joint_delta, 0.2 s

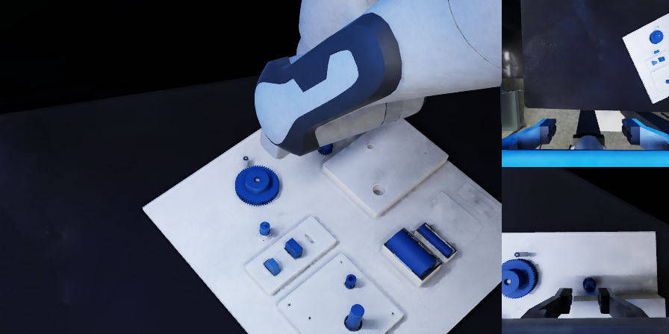R joints 4 38 1 -112 -3 151 27, 617 -192 55, 3 -2 -100, 43 -90 3, 31. L joints 0 -38 1 -160 0 119 46, 321 258 307, -4 0 -100, 0 -100 0, 78. Camera 128 27 750, 54 -13 -83, -23 -97 0

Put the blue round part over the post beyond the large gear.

R479507513512509482471502
